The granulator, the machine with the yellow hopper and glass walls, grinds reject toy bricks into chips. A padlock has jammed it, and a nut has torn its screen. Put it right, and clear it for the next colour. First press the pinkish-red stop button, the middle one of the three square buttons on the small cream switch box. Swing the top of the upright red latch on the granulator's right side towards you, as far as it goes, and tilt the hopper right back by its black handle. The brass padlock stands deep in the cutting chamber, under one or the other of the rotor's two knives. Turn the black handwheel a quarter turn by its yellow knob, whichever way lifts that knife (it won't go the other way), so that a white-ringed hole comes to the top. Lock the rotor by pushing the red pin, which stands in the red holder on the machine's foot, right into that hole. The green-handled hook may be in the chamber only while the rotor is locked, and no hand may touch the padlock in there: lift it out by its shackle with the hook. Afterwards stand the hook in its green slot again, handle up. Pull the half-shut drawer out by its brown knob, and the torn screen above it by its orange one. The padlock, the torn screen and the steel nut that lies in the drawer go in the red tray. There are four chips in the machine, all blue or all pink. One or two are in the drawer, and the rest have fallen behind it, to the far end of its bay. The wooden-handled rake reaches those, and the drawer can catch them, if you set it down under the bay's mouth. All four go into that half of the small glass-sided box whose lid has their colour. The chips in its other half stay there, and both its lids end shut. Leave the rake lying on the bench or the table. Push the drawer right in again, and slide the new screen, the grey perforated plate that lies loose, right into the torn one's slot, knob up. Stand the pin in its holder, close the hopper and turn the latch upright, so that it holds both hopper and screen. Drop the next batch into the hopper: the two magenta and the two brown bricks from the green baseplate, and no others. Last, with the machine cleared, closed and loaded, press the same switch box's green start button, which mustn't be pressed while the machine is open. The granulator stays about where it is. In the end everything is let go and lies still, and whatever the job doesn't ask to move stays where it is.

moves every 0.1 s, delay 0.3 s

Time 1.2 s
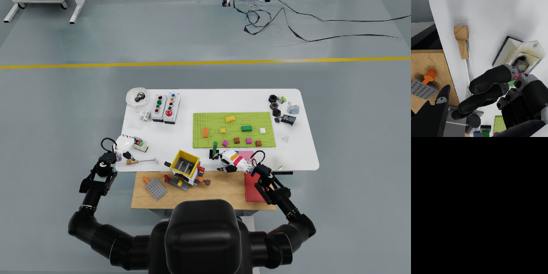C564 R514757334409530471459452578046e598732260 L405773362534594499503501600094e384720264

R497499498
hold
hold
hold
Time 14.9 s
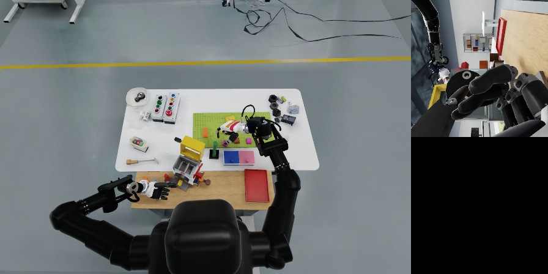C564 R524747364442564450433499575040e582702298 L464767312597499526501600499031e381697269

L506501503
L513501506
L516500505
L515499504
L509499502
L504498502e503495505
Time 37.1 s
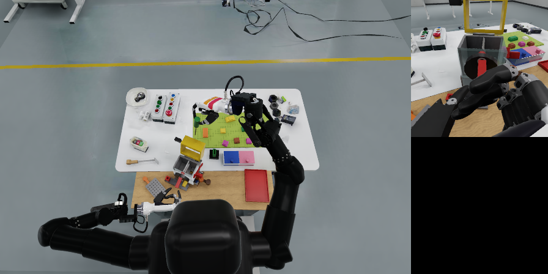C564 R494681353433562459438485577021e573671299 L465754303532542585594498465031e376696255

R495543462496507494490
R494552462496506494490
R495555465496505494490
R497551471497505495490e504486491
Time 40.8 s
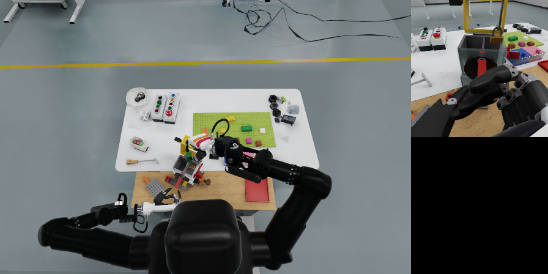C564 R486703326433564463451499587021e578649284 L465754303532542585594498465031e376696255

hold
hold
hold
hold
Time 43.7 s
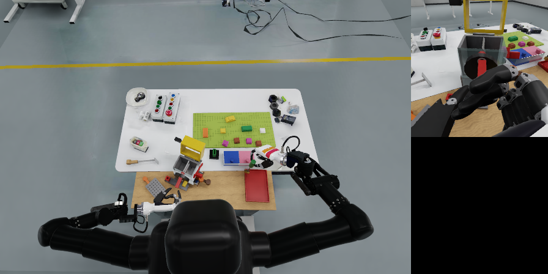C564 R561742331430564469457497590021e612669259 L465754303532542585594498465032e376696255

hold
hold
hold
hold
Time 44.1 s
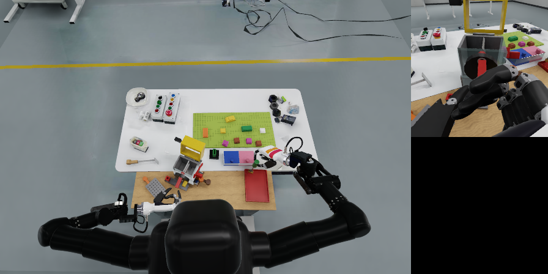C564 R565746333430564470458497591021e612671260 L465754303532542585594498465032e376696255

hold
R500507500
R500513499
R501516499
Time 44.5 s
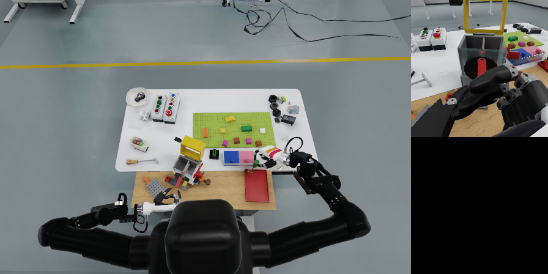C564 R565746332430565470458497591021e612672260 L465754303532542585594498465032e376696255

R501515499
R500513499
R500511499
R498506494
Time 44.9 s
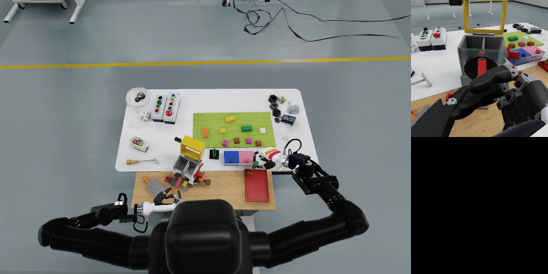C564 R565751332430564470458497591021e612673262 L465754303532542585594498465032e376696255

R496503488
R495501486
R496500488
R498500493
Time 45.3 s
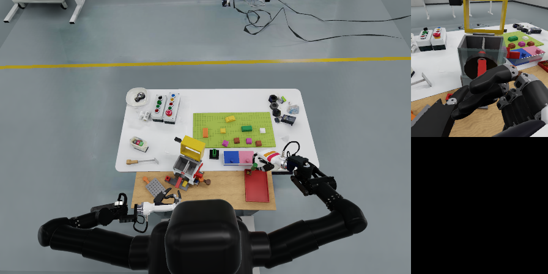C564 R564754331430564470458497591021e612673262 L465754303532542585594498465032e376696255

R500499498
hold
hold
hold
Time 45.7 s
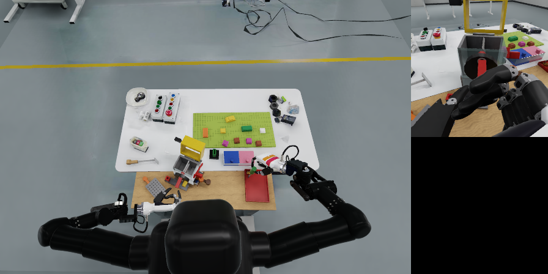C564 R563754327430564469458497591021e613673259 L465754303532542585594498465032e376696255

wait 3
R499490499
R498480497
R491477503
R484481509501499499490
R466484520501495498490
R452484528501492499490
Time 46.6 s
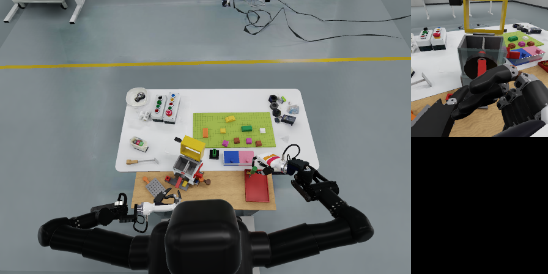C564 R562750326430565469458498591021e613672258 L465754303532542585594498465032e376696255

R443483534501489499490
R442482536501488498490
R442488541501488499490
R443494544500487501490e454514555
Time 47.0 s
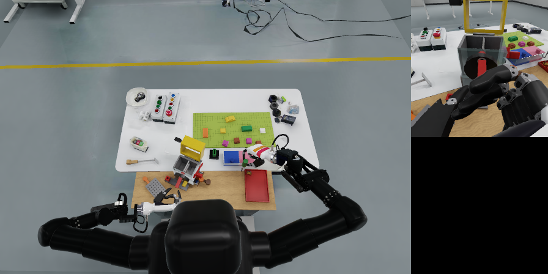C564 R546742336434566464450498587021e607671270 L465754303532542585594498465032e376696255

R451505543499490502490e453523549
R459514540499493503490
R472516529499496501490
R480513520499497501490
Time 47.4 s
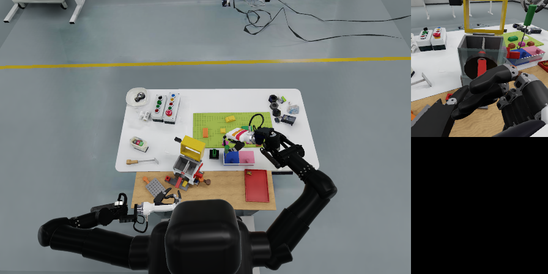C564 R527739351441567455438498578021e594673288 L465754303532542585594498465032e376696255

R491507510
R497504503
hold
hold
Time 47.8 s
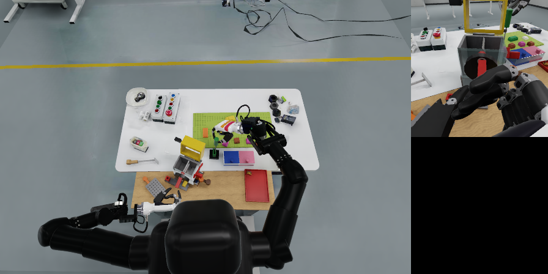C564 R517743362442565451433497574021e579681299 L465754303532542585594498465032e376696255

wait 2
R500506499
R500510499
R500512499
R500512500
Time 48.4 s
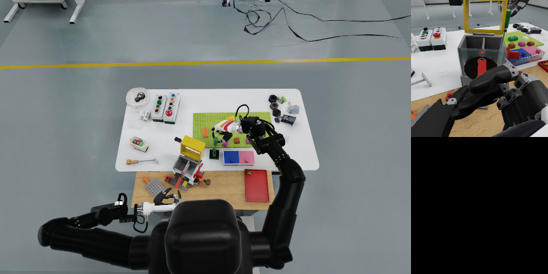C564 R516744363442565451433497574021e578682300 L465754303532542585594498465032e376696255

R500514500
R500516500
R500516500
R500516500
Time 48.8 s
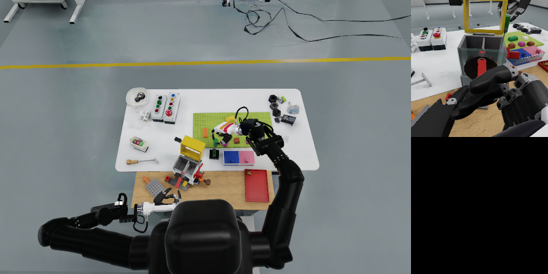C564 R516749362442565450433497574021e578684300 L465754303532542585594498465032e376696255

R500510500e501511500
R500504500e502507499
hold
hold
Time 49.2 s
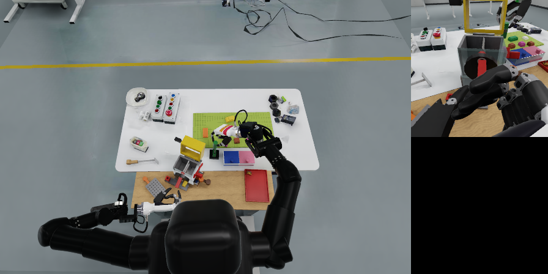C564 R516755362443565450433497574021e577688301 L465754303532542585594498465032e376696255

hold
R501500501500501500523
R501500500500501500523
R501500500500500500514
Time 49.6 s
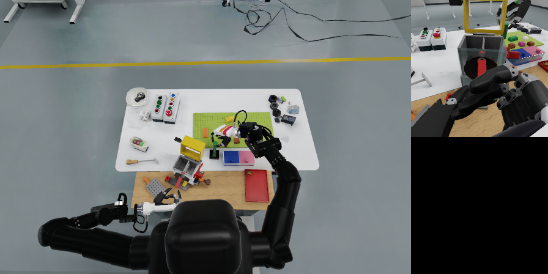C564 R516755362442565450433497574021e578689300 L465754303532542585594498465032e376696255

R499499500500500501505
hold
hold
hold
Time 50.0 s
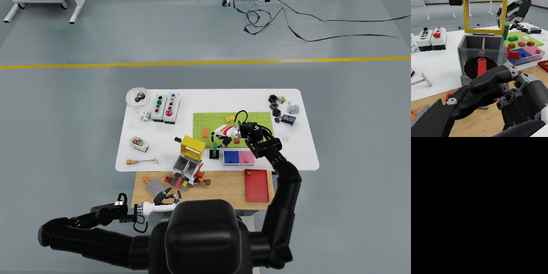C564 R516755362442565451433497575034e578689300 L465754303532542585594498465032e376696255

R503491502
R506482505
R507475502499501503500
R506473496499502506500
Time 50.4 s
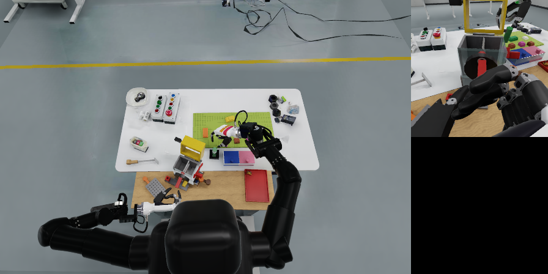C564 R517755362442564451434497575034e578689300 L465754303532542585594498465032e376696255

R504473481496505514500
R502473470494508520500
R502489465493510520500e545513470
R498502465492510519500e537520472
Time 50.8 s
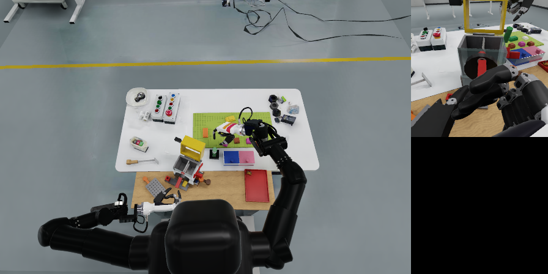C564 R518745361436559451436494576034e583686298 L465754303532542585594498465032e376696255

R491522460491509516500
R486536457491509513500
R480545454491508509500
R479548454491507506500
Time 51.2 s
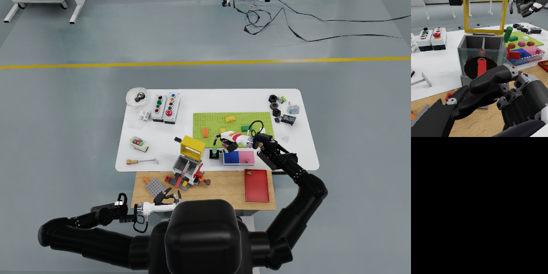C564 R517741348416533457450484585034e598690287 L465754303532542585594498465032e376696255

R478543457493505503500
R480538461494504501500
R485526471496502501500
R489518479497501501500
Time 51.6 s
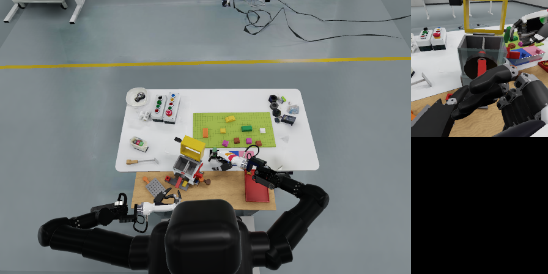C564 R509758332408519465462488592034e602700282 L465754303532542585594498465032e376696255

R495509490
R498503495
hold
hold
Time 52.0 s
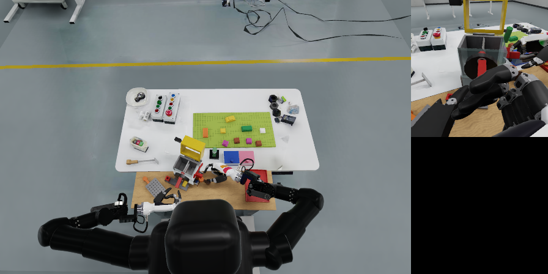C564 R504767322407516468466492594034e601707281 L465754303532542585594498465032e376696255

R493501496
R485502493
R482503491
R484503493
R491502495
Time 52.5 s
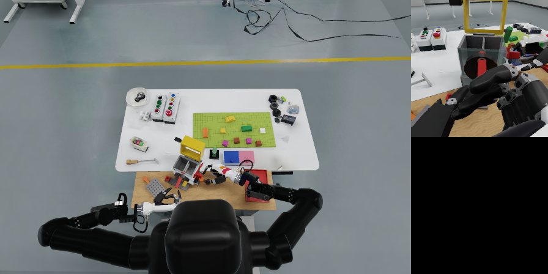C564 R502768321407517468466492594034e600708282 L465754303532542585594498465032e376696255

R496500497
hold
hold
hold
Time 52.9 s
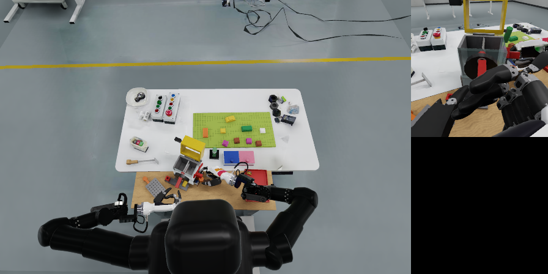C564 R497769319407516467466492594034e598710283 L465754303532542585594498465032e376696255

R500500500500499500471
R500500500500499500471
R500500500500500499487
R500500500500500499490
R500500500500500500490
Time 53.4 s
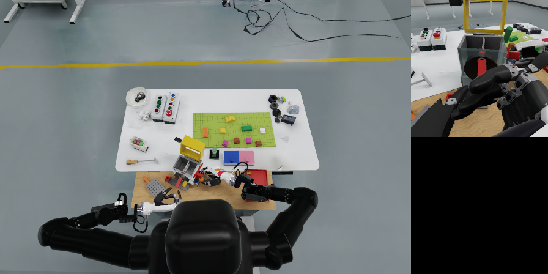C564 R497769319407516467465493594023e598710283 L465754303532542585594498465032e376696255

R500501500500500500490
hold
hold
hold
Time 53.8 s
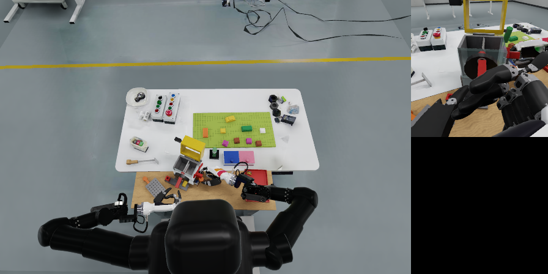C564 R497769319407517467466493594023e598710283 L465754303532542585594498465032e376696255

hold
R509500496
R517500492
R523500490
R525500489
R526499489
R525499489
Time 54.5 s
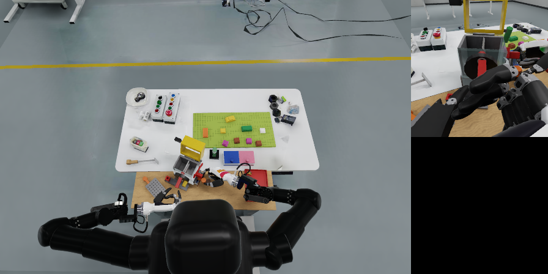C564 R501769317407517467465493594023e601709281 L465754303532542585594498465032e376696255

R525499489
R525499489
R526499489
R526499488
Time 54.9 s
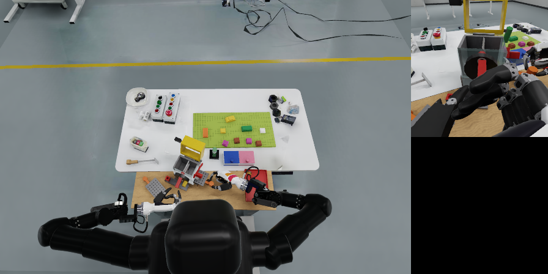C564 R512768311407517467465493594023e607704274 L465754303532542585594498465032e376696255

R526496484501507502490
R526492480502513504490
R535491475501521505490
R543491475501527506490e515493451
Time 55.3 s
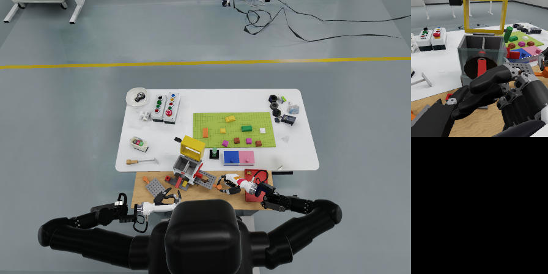C564 R521768307406516469467492594023e611700268 L465754303532542585594498465032e376696255

R554498478499529505490e512497438
R561504481498529504490
R569510486497529501490
R576515489496531500490e496494439
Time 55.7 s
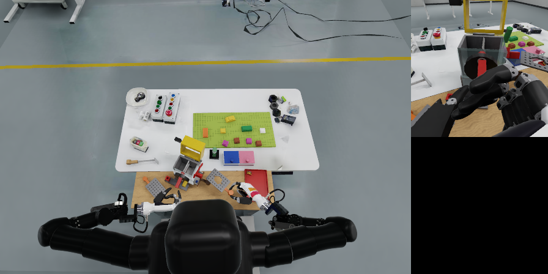C564 R535764300400509499498487599023e616697252 L465754303532542585594498465032e376696255

R578522494494531497490e492497447
R571525497493529495490
R550525502494524493490
R533523507495520491490
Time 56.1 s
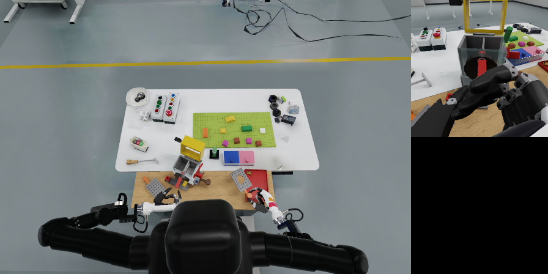C564 R559767297407507535534489593023e617698230 L465754303532542585594498465032e376696255

R515521509496519491490
R499519509497517490490
R489513508498513492490
R485508508499509494490
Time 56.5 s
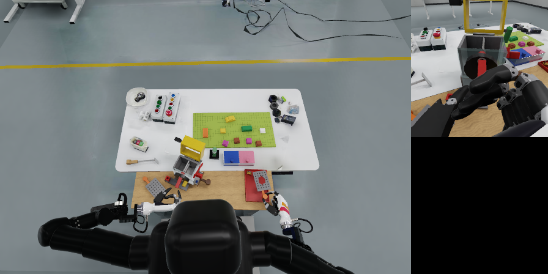C564 R578779299426525563562490577023e609706212 L465754303532542585594498465032e376696255

R489502506500504498490
R495499504e491508496
R500498502e495503497
hold
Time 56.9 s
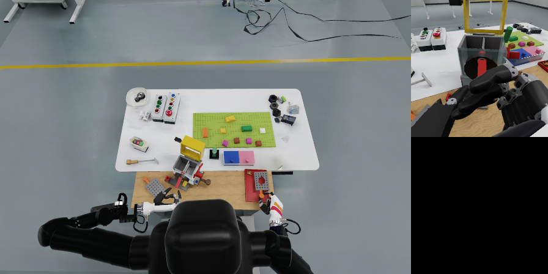C564 R574783301438534571571485569023e599718204 L465754303532542585594498465032e376696255

hold
hold
hold
hold
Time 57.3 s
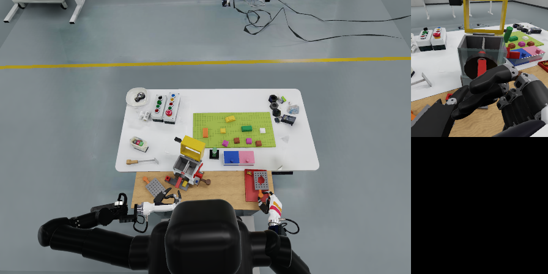C564 R574783301438533571571485569023e597720203 L465754303532542585594498465032e376696255

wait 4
R499506500
R499512500
R500517500e481515492
R500516500e477516490
R502514498
R501511498
R500506500e489507496
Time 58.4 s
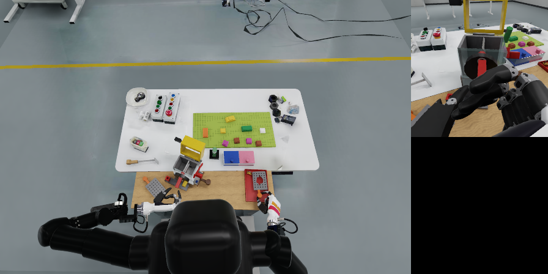C564 R573788302437533571571485569023e593723202 L465754303532542585594498465032e376696255

R500502501e490505495
R501502499
R501502498
R501501498
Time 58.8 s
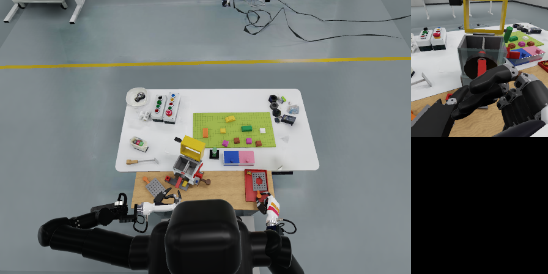C564 R573790301438533571571485569023e589726201 L465754303532542585594498465032e376696255

R501501499
hold
hold
hold
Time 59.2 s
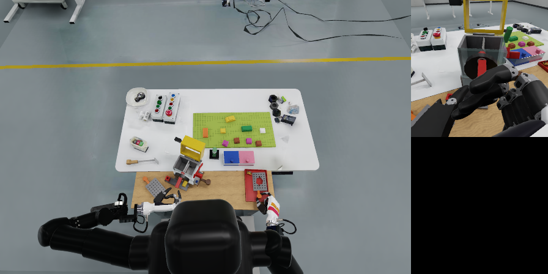C564 R573790301438533571571485569023e588726200 L465754303532542585594498465032e376696255

R500501499500501500520
R500501499500501500520
R500501499500500500511
hold
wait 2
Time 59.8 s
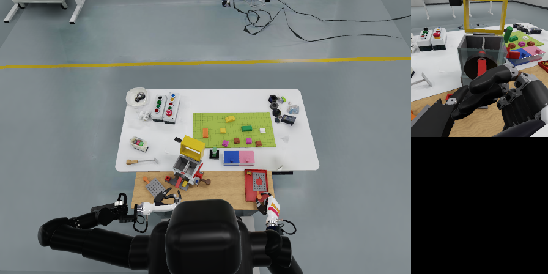C564 R573791301438533571571485569032e588726200 L465754303532542585594498465033e376696255

R504494496
R508489491
R508485489500498499500e493486484
R506484489500497499500e490486482
R494483494501490499500
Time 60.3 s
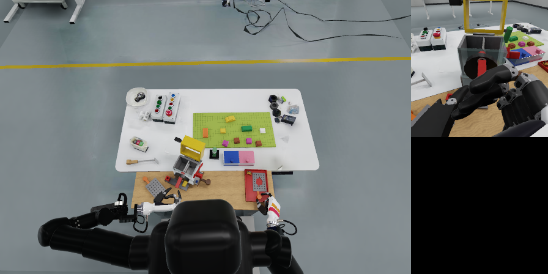C564 R575789299438533571571485569032e588724198 L465754303532542585594498465033e376696255

R482483499501483498500
R472481504502476496500
R466480507502472495500e523489514
R462480512503470494500e524495521
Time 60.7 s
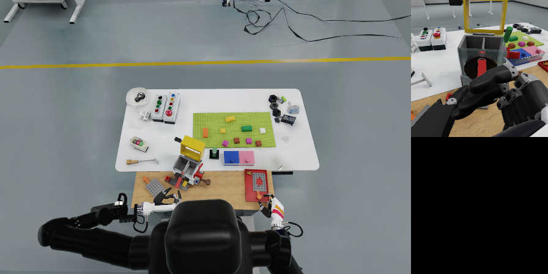C564 R574783297431533565563484576032e589719195 L465754303532542585594498465033e376696255

R460480515503470494500
R458482517503470493500
R457483518503470493500
R456485519503470493500
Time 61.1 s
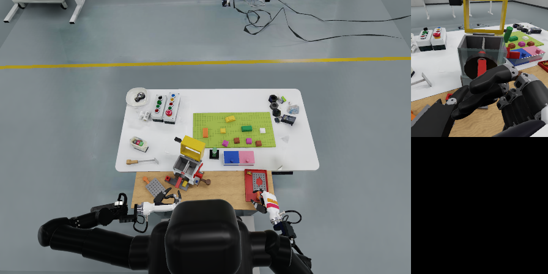C564 R560776299414538535529479593032e598715202 L465754303532542585594498465033e376696255

R455486520504470493500
R455489521503471492500
R456491522503471492500
R457492522503471492500
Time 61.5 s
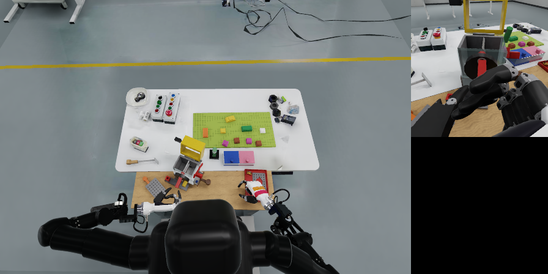C564 R543771305411545498486477596032e607718219 L465754303532542585594498465033e376696255

R457493522502471492500
R459495519502471492500
R460496517502471492500
R465499512500474492500
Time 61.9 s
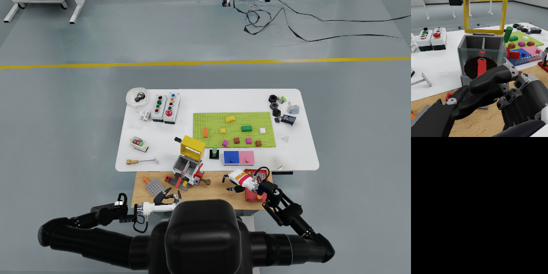C564 R526770311425555463446480582032e607725244 L465754303532542585594498465033e376696255

R468500510500476493500
R478501506500482494500
R485500504500488496500
R493500502500494498500
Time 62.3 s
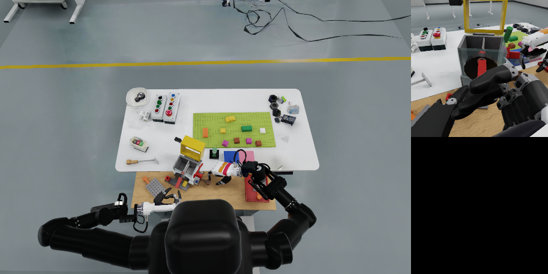C564 R512770316451562438417488554032e598726271 L465754303532542585594498465033e376696255

R497499501e498494506
R500500501
R501500502
hold
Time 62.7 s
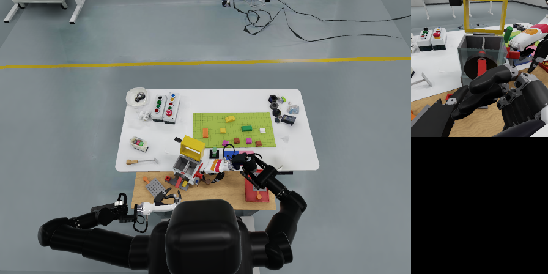C564 R507771317463563432409492542032e591724281 L465754303532542585594498465033e376696255

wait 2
R501506500
R501512498
R500515497
R499513498
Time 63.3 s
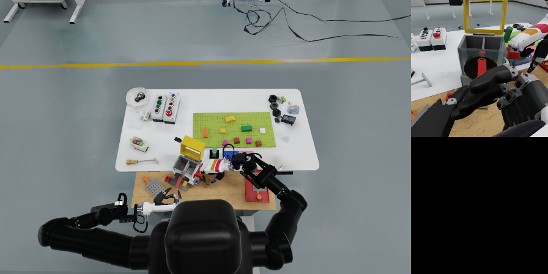C564 R507771318464564432409492541032e591723282 L465754303532542585594498465033e376696255

R500508499
R500503498e502496502
R500501498e502496502
hold
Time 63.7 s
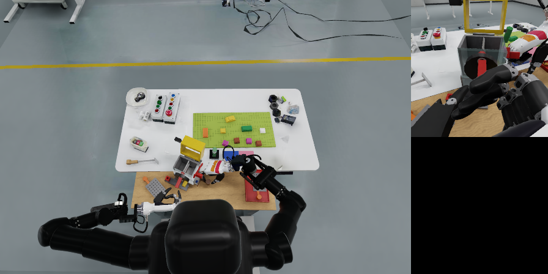C564 R507775318464564432409492541032e591724281 L465754303532542585594498465033e376696255

hold
hold
R499500500500500500473
R499500500500500500473
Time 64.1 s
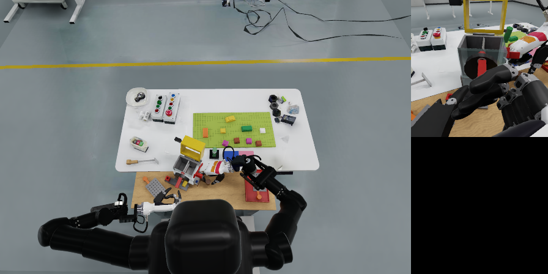C564 R507776317464564432409493542032e591723282 L465754303532542585594498465033e376696255

R499500500500500500487
R499500500500500500487
R500500500500500500487
hold
